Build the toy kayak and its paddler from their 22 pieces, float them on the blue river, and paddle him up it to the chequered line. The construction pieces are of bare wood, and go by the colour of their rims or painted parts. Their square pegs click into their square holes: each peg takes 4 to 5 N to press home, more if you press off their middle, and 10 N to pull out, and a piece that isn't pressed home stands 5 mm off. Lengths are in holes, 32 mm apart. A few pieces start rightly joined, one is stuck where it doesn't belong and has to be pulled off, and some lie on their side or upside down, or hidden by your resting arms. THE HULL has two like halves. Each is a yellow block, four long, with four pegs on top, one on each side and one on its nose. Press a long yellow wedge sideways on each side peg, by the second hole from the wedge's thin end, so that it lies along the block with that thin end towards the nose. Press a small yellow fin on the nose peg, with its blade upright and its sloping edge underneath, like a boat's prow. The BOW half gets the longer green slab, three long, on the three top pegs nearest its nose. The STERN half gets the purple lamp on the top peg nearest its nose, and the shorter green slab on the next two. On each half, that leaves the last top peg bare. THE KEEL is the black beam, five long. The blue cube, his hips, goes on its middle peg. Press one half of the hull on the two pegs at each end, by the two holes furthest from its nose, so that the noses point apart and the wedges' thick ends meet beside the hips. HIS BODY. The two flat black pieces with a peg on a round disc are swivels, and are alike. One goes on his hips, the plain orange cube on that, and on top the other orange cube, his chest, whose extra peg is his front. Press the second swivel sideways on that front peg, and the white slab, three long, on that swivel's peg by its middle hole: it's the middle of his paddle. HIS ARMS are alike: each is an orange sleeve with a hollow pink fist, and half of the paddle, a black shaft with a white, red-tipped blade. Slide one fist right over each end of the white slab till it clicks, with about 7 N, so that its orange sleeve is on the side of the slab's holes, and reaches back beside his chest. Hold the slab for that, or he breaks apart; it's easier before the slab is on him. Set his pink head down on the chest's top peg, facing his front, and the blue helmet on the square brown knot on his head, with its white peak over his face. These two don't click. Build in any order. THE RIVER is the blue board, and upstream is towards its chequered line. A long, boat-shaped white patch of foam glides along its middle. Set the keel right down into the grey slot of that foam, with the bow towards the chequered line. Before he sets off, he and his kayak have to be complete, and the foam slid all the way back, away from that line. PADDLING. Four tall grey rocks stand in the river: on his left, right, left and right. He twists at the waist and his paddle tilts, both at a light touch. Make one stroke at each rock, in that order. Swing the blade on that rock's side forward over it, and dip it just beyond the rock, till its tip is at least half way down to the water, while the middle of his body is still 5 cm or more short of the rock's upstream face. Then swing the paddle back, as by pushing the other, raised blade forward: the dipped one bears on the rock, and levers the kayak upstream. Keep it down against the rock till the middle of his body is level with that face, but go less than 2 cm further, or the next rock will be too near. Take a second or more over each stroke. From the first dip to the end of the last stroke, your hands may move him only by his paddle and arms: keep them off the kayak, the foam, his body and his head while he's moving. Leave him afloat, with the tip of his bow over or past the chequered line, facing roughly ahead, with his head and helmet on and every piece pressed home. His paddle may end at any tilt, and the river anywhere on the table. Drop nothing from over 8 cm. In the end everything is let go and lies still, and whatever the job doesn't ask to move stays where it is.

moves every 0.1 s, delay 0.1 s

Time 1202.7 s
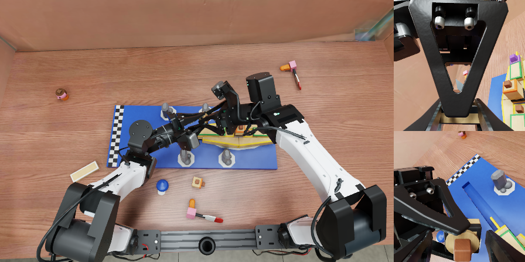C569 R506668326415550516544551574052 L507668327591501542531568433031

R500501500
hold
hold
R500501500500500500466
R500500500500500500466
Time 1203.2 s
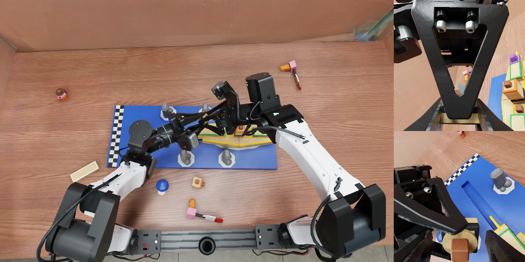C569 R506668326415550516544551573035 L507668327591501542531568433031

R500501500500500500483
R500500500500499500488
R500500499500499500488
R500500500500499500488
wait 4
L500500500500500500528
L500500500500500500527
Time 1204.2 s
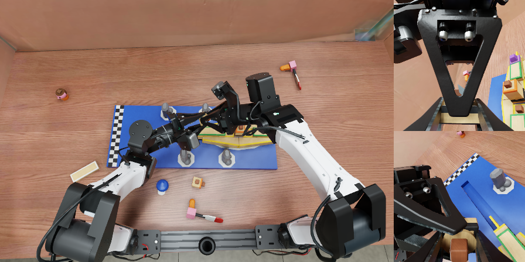C569 R506669326416551515545552573031 L507668327591501542530568433039

R499498501 L500500500500500500517
R499493501503500501490
R499492501503500501490
R499492501503500501490
R499492501503500501490
R499492501503500501490
R499492501503500501490
R499492501503500501490
R499493501503500501490 L487500492
R499493501503500501490 L474501485
R500494500 L471500483
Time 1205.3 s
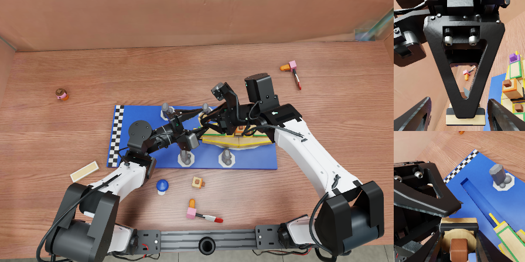C569 R506670326416552515545552572030 L502669326589501545532568434056

R500494499 L470499480498500499500
R500494499 L467501478496500499500
R500494499 L473502480496500499500
R498503490502496493490 L477504484492496499500
R497511481503492486490 L478509486486491498500
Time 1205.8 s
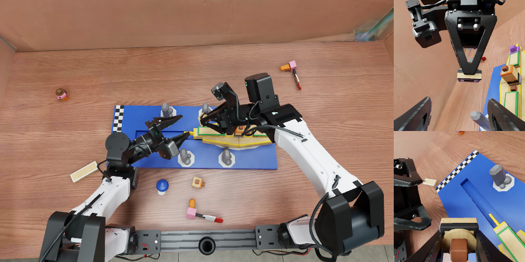C569 R506671325416553514545553572030 L492669321587502549536565433056

R496516477506489481490 L473509488484486498500
R497517480509489479490 L471507492484483497500
R499520481509489477490 L469507495485481497500
R500522482509489477490 L468509496484480497500
R500523483509489476490 L467510496484479497500
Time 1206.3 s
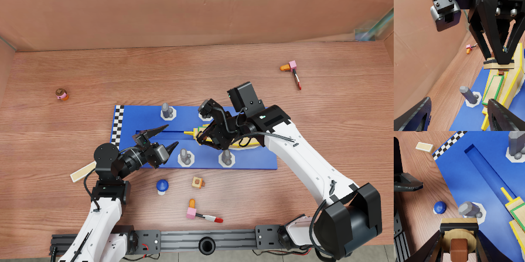C569 R503679311434575501544538581030 L480673315574515565553546429056

R501525483508489476490 L467509496484479498500
R502526483507489475490 L467510497484479498500
R502529484506489474490 L467508498485479498500
R502530484506490474490 L467504499487479498500
R502529484506490474490 L467499499488480498500
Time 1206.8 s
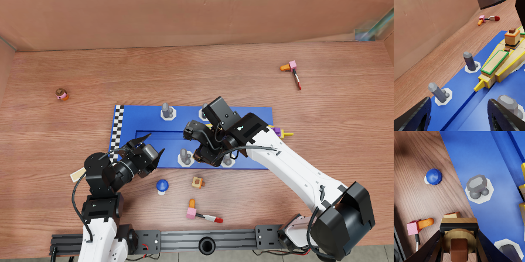C569 R501688299460591496537520591030 L467680311555533576572527436056

R503528483505490474490 L467496499488480498500
R503527484506490474490 L467496499488480499500
R503528484506491475490 L467496499488480499500
R503528484506491475490 L467497498488479499500
R504520492505495482490 L466490499489479499500
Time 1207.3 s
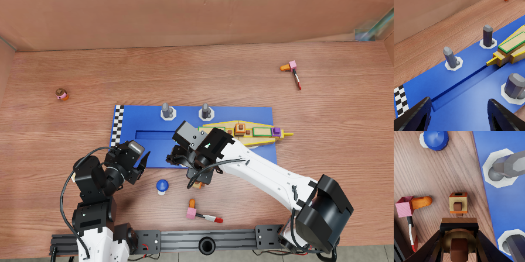C569 R500697289487599495525508596030 L457682308538548579586514450056

R504512501504499489490 L466482500490479500500
R505514505504502493490 L475481502495485500500
R504520503502502493490 L485488503499492500500
R505526500501501493490 L493496502499496500500
R507528498500501492490 L496497501
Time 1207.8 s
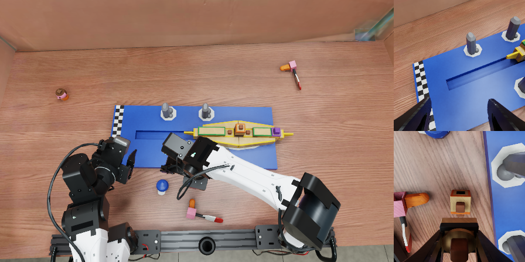C569 R498701289493600499522502597030 L449678308524554580593511464056

R510526496499501492490 L497497501
R510521496499501493490 L498499501
R510517497499502493490 L499501500
R510514498499502494490 L499504500499499499500
R509513498499502494490 L499507499
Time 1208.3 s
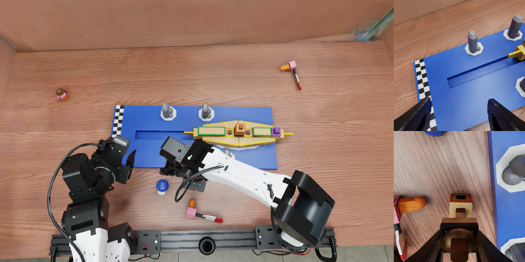C569 R499705288496600500522501598030 L449678308524555580593511465057

R509512498499502494490 L500510498498499498500
R509513498499502494490 L500512498497499498500
R509512498499502495490 L500509498
R509512498499502495490 L499506499
R509512498499502495490 L499506499
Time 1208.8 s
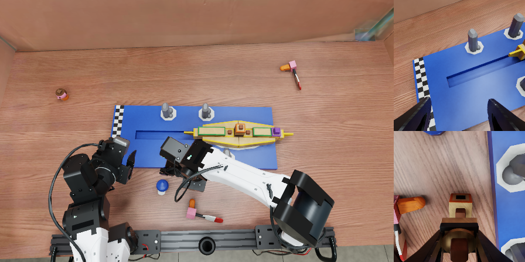C569 R499705288496600500522501598030 L449680308524555580593510465057

R509512498499502495490 L500506499
R509512498499502495490 L500506499
R509512498499502495490 L500506499
R508510498499502495490 L500506499
R505507499500501497490 L500506499
R503503500 L500505499
R502501500 L500503499
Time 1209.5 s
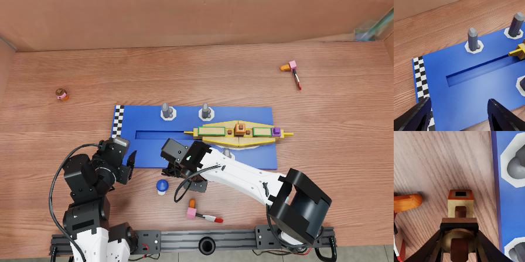C569 R501707288500600499523501597030 L449681308524556579593510465057

L500502500
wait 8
R499503500
R498506500
R497508500
R498508500
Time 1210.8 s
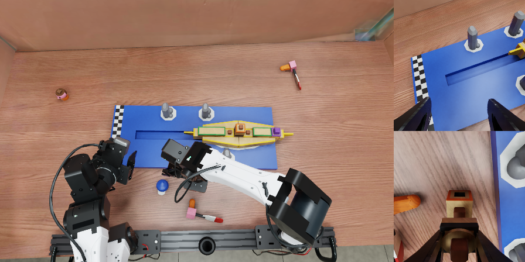C569 R500708288499600500523500597030 L449681308524556579593509466057

R499509499
R500509499
R500507499
R500505499
R499503500
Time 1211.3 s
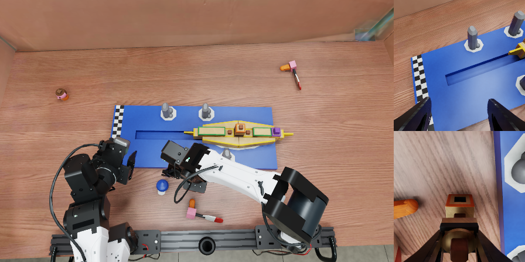C569 R500711288500600499523501597030 L449681308524556579593509466057

R500503500
R500503500
R500502500
R500502500
R500502500
R500502500
R500502500
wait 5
R499501500
R499502500
R499503500500501500490
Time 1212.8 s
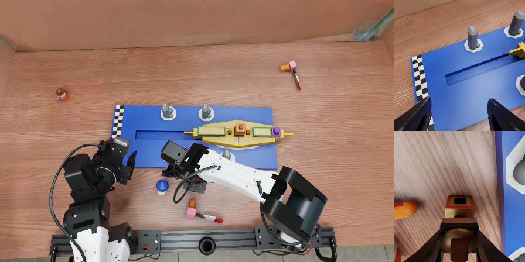C569 R500712288500600499523501597030 L449681308524556579593509466057

R500503500
R501503499
R501504499499501499490
R501504499
R501505499499501498490
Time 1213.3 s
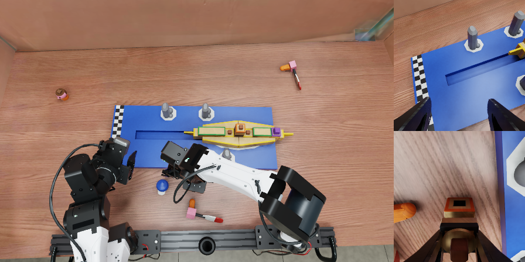C569 R500713288501600499524501597030 L449681308524556579593509466057

R502506498
R501505499499500498490
R502505499
R502506499499500498490
R502507498
R503507498498500497490
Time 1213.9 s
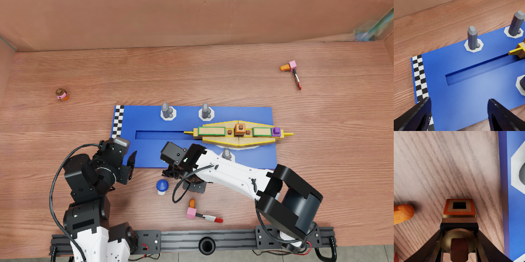C569 R500714288502600498525501597030 L449681308524556579593509466057

R505510497498500497490
R506512496498500497490
R509516494498500497490
R512519492498500497490
R514522491497500495490
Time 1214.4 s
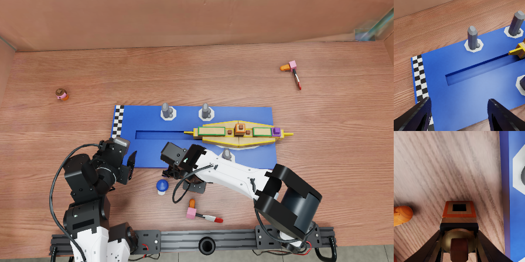C569 R500715288501600499525501597031 L449681308524556579593509466057

R515524490496500493490
R515524491495500493490
R515524491495500493490
R515523491495500492490
R514524491495500492490
R506511496498500497490
R498499501501500501490
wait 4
R499500500500500501528 L490506498494504505500
R499500500500500501528 L479512496488507509500
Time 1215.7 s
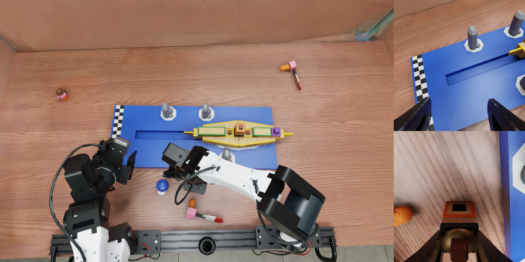C569 R500715288499600500525500597048 L446685306523562575594506466057

R499500500500500500517 L473511497485511514500
L473502501489515517500
L472500502490518519500
L470503501489518520500
R496484502501500502500 L468504501489517520500
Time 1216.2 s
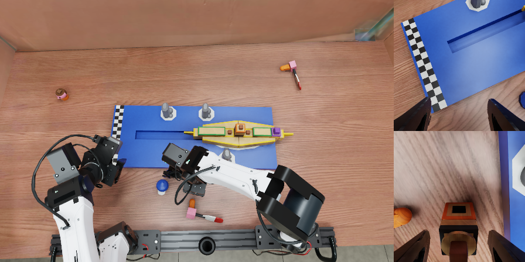C569 R500716288500600500525500597057 L436692304523583551587505452057

R493470504502500504500 L468506500488515520500
R490465506503500505500 L472502501492512518500
R485454511505501509500 L470504500490512518500
R486446512506501510500 L467506498487513518500
R488441513507502511500 L463509497484513519500
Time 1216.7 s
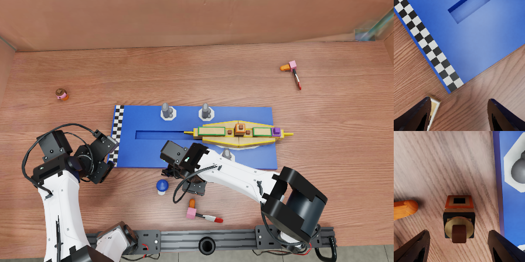C569 R499706289498600501525500597057 L426697303515593532578508438057

R489440514507502511500 L461511496483514520500
R492455511506502509500 L460510496482514521500
R494470509504502507500 L459510495482514521500
R500494502501501501500 L459510495481514520500
R502509497498499498500 L459510494480514520500
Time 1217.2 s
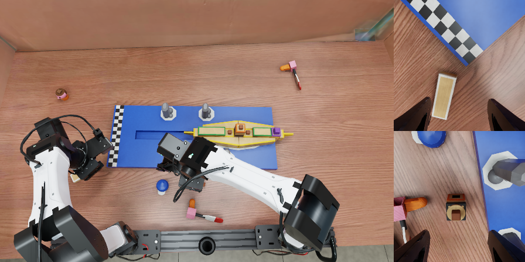C569 R497697290493600504525498597057 L414704301500600507566506425057

R503509497 L459510494480514520500
R504508498 L460508494481514519500
R502503499 L470503496485512515500
L482497501491510511500
L492493505496508508500
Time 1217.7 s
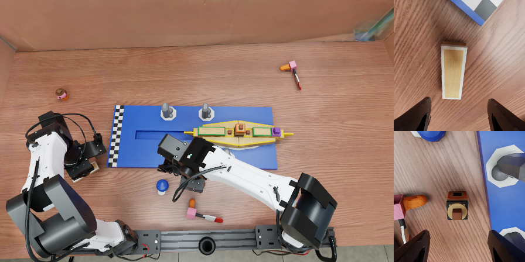C569 R498699289496600502525499597057 L404709299485598489557500418057

L493498505497506506500
L493504505497505505500
L492508502497504505500
L493508501497504504500
L495508497496504503500
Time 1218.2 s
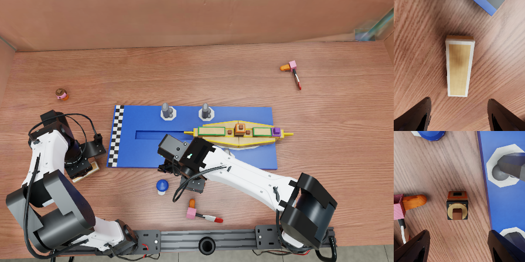C569 R498699289496600502525499597057 L402710300482598489556501417057

L496509496495504503500
L496509496495504503500
L496508496496503503500
L497507496496503502500
L497504496496503502500
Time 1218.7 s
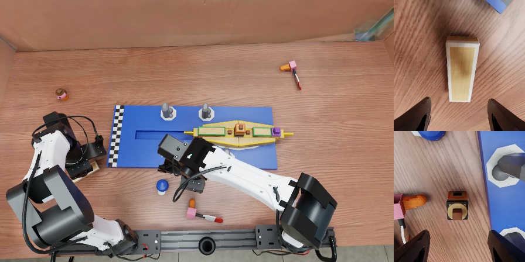C569 R498699289496600502524499597057 L402714300481597488555500416057

L497502496496503502500
L497501497497503502500
L498501497497503502500
L498501497497502502500
L498501497497502502500
L498501497497502502500
L498501497497502502500
L498501497497502502500
L498501497497502502500
L498500498497502502500
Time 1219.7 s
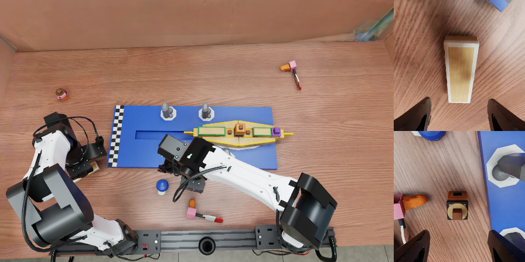C569 R498699289496600502524499597057 L401714300480597486554499416057

L499500499
hold
hold
hold
hold
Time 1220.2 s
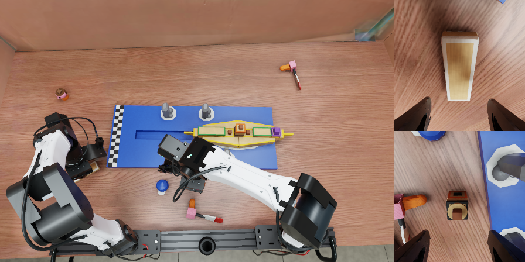C569 R498699289496600502524499597057 L400715299478596485554499416057

L501508501
L501515502
L502519500500501499500
L503513499
L504507500501500498500
L504503502502500497500
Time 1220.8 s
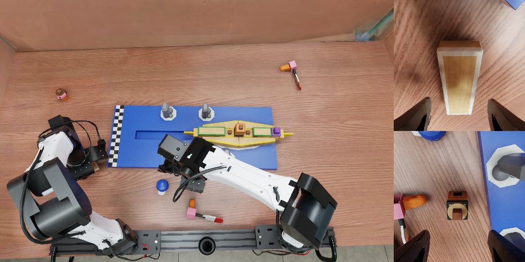C569 R498699289496600502524499597057 L400720299478596485554499416057

L504506502
L503508502501500498500
L503510501
L503511500500500499500
L502510499
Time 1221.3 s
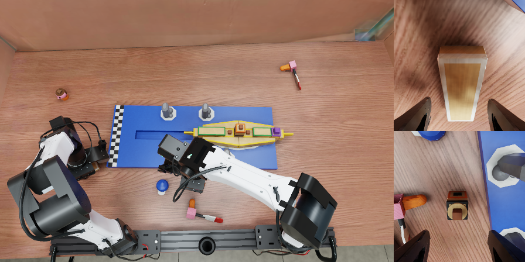C569 R498699289496600502524499597057 L400723299478596485553499415057

L502509499
L502506500
L502503500
L502502500
L502501501
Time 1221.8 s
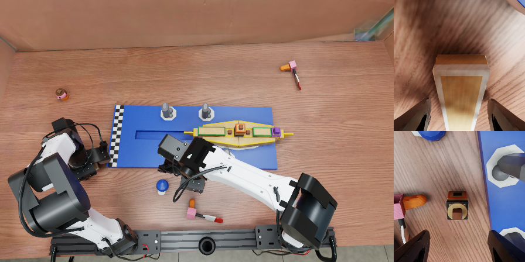C569 R498699289496600502524499597057 L400724299478596485553499415057

L502501501
L502501501
L502501501
L502501501
L502501501
L502501500
R513493503502506501500 L501501500500500500461
R525485505504511503500 L501500500500500500461
R530481508505514504500 L501500500500500500481
R533481510506517505500 L501500500500500500487
R537487511506519504500 L501500500500500500487
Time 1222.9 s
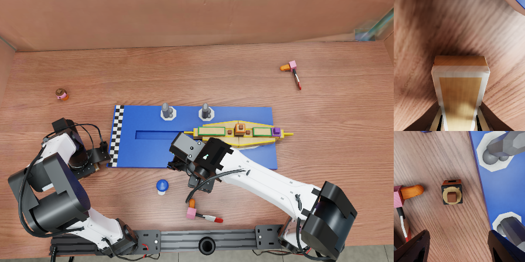C569 R508692290490599508536496593057 L400724299478596485553499415031

R533492510506517502500 L501500500500500500487
R534492511506518503500
R537493511506519503500
R534495510505517502500
R533495510506517503500 L501485500
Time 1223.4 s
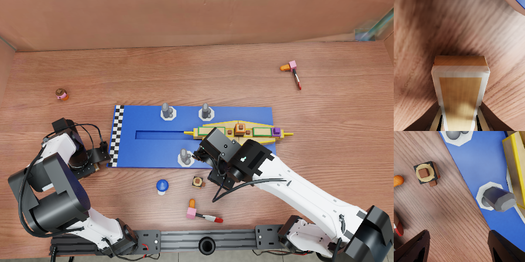C569 R522688293486597518555492583057 L401724299478596484553498415031

R535497510506518503500 L501470500
R534498509505517502500 L499463503
R534498510505517502500 L502456513507497504490
R536501511504518503500 L512455512508495504490
R535502509504517502500 L517460509507493503490
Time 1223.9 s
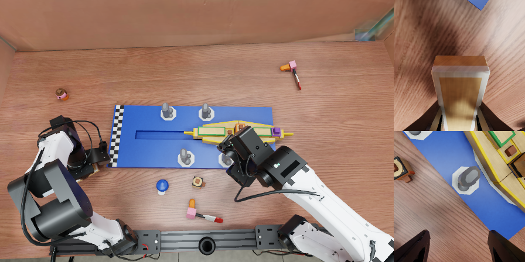C569 R535686297485595528571491570057 L405715296481596480553493415031

R532502508504515502500 L522466508507490503490
R531503508504515503500 L528471507507488503490
R533504508503515503500 L535473504507487503490
R522504504501510502500 L524478506508488503490
R516504503501507502500 L525481503507486502490
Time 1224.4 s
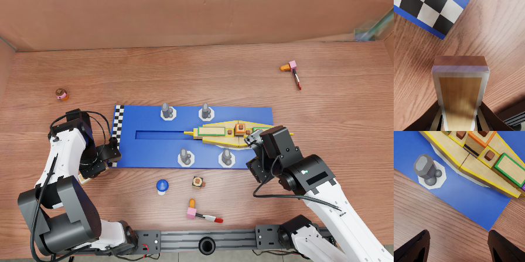C569 R549686300488592538585489552057 L417706296479596480559496419031

R513504503502506503500 L531483500505485501490
R515504503503507503500 L539481499506485501490
R510503502501504502500 L528484502507487501490
R510503502501504502500 L528485501507486501490
R512503503501505503500 L533486498505485501490
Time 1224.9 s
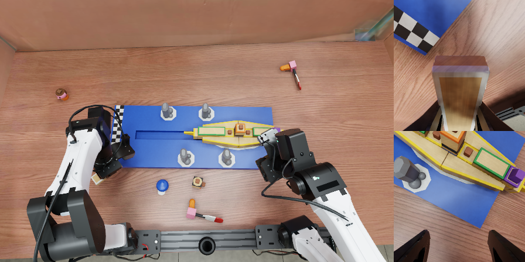C569 R554686301489589544589490544057 L429702294480596478567497426031

R515503503502506504500 L541484497505485500490
R510503502501504503500 L530486500506486500490
R503504500 L530486501507485500490
R499504500 L535485501506484500490
R499504501 L543483500506484500490
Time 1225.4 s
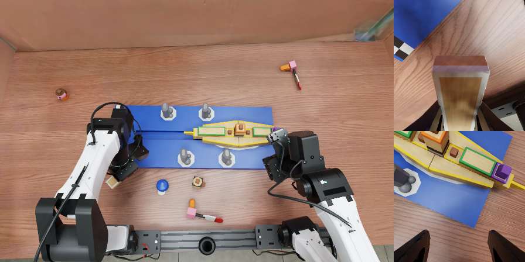C569 R558686301489587548592491538057 L443700290480595475574498433031

R499503501 L532485504507486499490
R499506500497499500500 L532487503507485499490
R499510500495499499500 L536486500506484499490
R499512500494499498500 L544485499505484499490
R499511500495499498500 L533488501505485498490
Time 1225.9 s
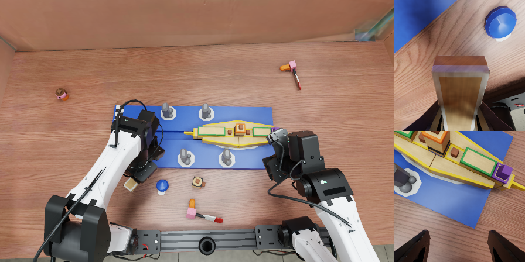C569 R558687302489588546592491539057 L458697288482596476582501443031

R500508500496499498500 L534490501504484498490
R500506500497499499500 L537491499503484499490
R500505501 L546491497502484499490
R500505501 L534492499502486499490
R500505501 L534493498502485499490
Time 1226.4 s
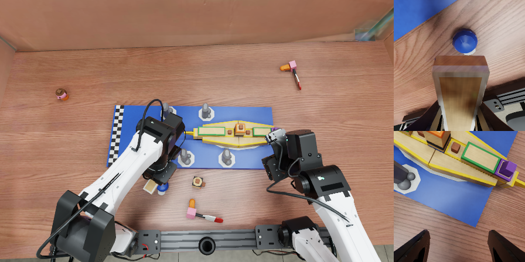C569 R558688301489589545591491540057 L472696286485596476588503453031

R500504501 L538492498502485499490
R500504501 L546492496502484499490
R499503500 L534493498501486499490
R499502500 L534495497501485499490
R500502501 L538497497501485499490
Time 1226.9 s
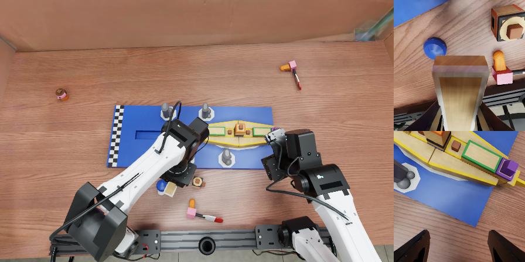C569 R558689302489589544591492540057 L486696284487596475593504464031

R500502501 L543498496501485498490
R500502500 L535498498501487498490
R500502500 L526495495500491497490
R500502501 L522494492499496496490
R500502501 L517499497500497496490
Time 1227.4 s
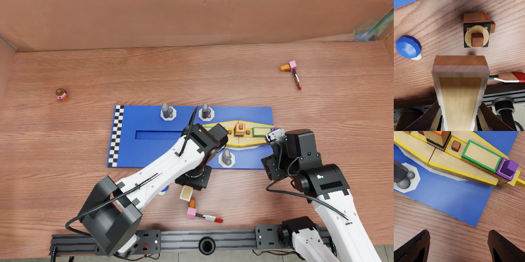C569 R558689302489589544591492540057 L495696280488596473596504471031

R500502501 L512504503501496497490
R500502501 L507507507502495499490
R500502500 L503508505501495500490
L500509503500495501490
L499509503500496501490
